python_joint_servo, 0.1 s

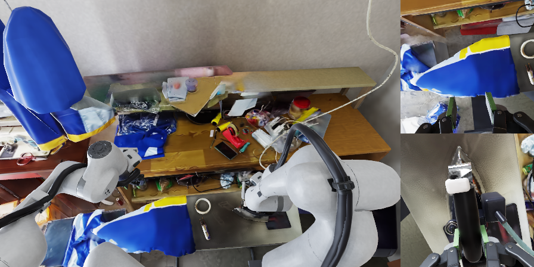R joints 6 3 -8 -169 2 172 -83, 322 -284 23, 0 0 -100, 99 -16 0, 32. L joints -35 -55 43 -161 41 120 -21, 348 321 257, 17 0 -99, 1 -100 1, 48. Camera -101 41 1079, 67 -3 -75, -6 -100 -1
right.servo_j([0.110, 0.055, -0.140, -2.948, 0.037, 2.997, -1.455])
right.gripper.move(0.032)
left.servo_j([-0.602, -0.956, 0.753, -2.808, 0.707, 2.089, -0.375])
left.gripper.move(0.048)

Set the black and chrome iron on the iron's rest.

right.servo_j([0.047, 0.055, -0.157, -2.949, 0.046, 2.998, -1.630])
right.gripper.move(0.000)
